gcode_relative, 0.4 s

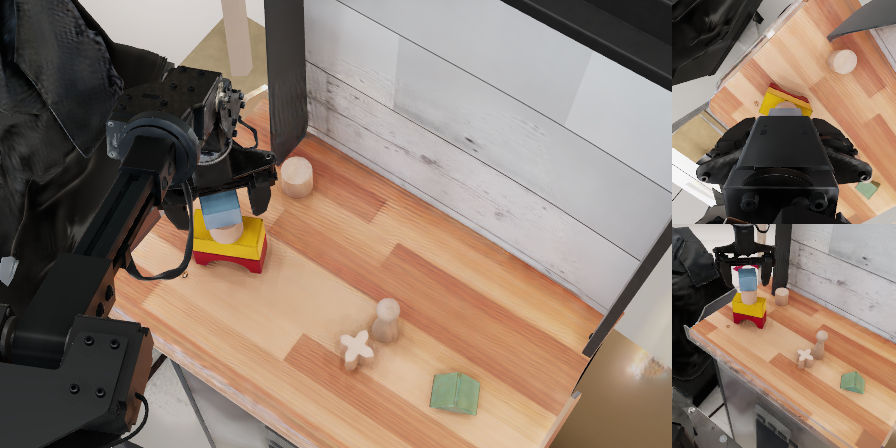R 278 116 109, -2 -1 -100, 73 -69 -1, 55. Camera 13 -169 869, 36 23 -90, 54 -84 0

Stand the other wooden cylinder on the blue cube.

G91 G1 X4.9 Y-2.1 Z30.3 A2.3 B-2.0 C0.7 S55.8
